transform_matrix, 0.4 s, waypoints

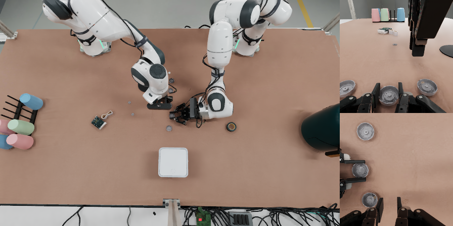R 444 -44 65, 1 -3 -100, -1 -100 3, 27. L 499 20 14, -2 -94 -34, -100 2 0, 35. Camera 855 22 1061, -33 -1 -94, -1 100 -1
right matrix: 1.000 -0.009 0.008 0.444 -0.009 -1.000 -0.026 -0.044 0.008 0.026 -1.000 0.065; gripper: 0.027
left matrix: -0.006 -1.000 -0.015 0.499 -0.343 0.016 -0.939 0.020 0.939 0.000 -0.343 0.014; gripper: 0.035

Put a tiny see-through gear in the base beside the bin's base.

right matrix: 1.000 -0.015 -0.005 0.251 -0.015 -1.000 -0.004 -0.135 -0.005 0.004 -1.000 0.062
left gripper: 0.000
